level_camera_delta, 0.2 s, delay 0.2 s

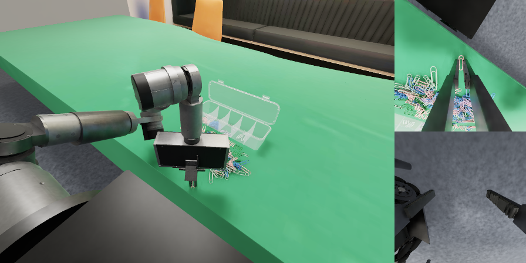R 365 945 -195, 10 99 5, 84 -6 -53, 92. L -13 434 264, 0 100 0, -100 0 6, 7. Base. Head 35 42. Camera 447, 0 67 74, 100 0 0

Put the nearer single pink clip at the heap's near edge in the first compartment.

R500500500 L500480501500481499495 B500500500 E499500
